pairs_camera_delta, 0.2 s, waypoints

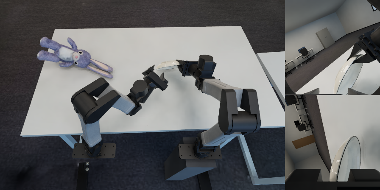R 186 -175 904, -26 -53 81, -14 85 52, 11. L 75 -123 862, 55 -77 32, 76 62 20, 57. Camera 846, 1 -51 -86

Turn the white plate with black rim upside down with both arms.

R: position x=-4 y=-5 z=-14 rotation rx=+2.6 ry=-0.1 rz=-1.1 grip=-11 | L: position x=-17 y=+5 z=+11 rotation rx=-2.0 ry=-4.2 rz=-4.3 grip=-1
